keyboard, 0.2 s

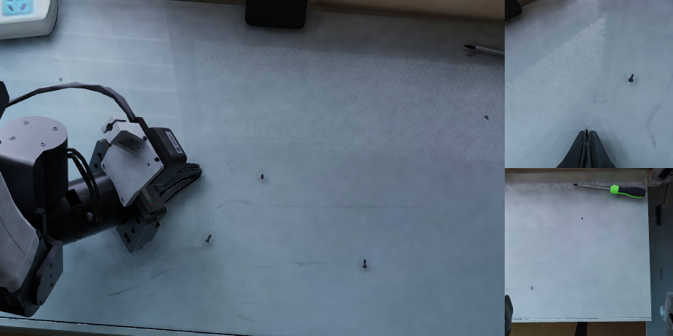R 293 400 249, 2 89 46, 100 1 -7, 98. L -51 707 310, 79 39 48, 52 0 -85, 3. Camera 718, 2 91 41, 100 -3 0

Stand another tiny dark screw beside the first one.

L> z15
